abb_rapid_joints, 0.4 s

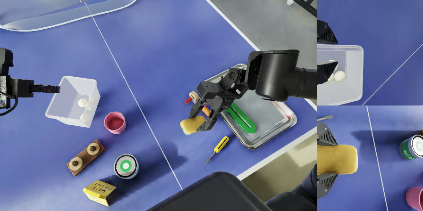R joints -68 -93 80 -135 -44 39 55, 291 -237 95, -9 48 -87, 98 -11 -17, 54. L joints -87 39 -69 -66 57 69 -30, 652 212 166, 36 -36 -86, -60 -80 9, 36. Camera 145 5 756, 39 -20 -90, -45 -89 0
T_ROB_R: MoveAbsJ [-68.5,-92.8,80.2,-135.3,-44.3,38.8,54.8], vmax, fine, tool0;
T_ROB_R: g_MoveTo 53.9;
T_ROB_L: MoveAbsJ [-86.6,39.3,-69.0,-66.1,56.8,69.2,-29.7], vmax, fine, tool0;
T_ROB_L: g_MoveTo 35.5;

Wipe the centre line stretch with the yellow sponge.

T_ROB_R: MoveAbsJ [-70.0,-99.0,79.9,-121.1,-51.0,38.9,55.1], vmax, fine, tool0;
T_ROB_R: g_MoveTo 47.2;
T_ROB_L: g_MoveTo 35.8;
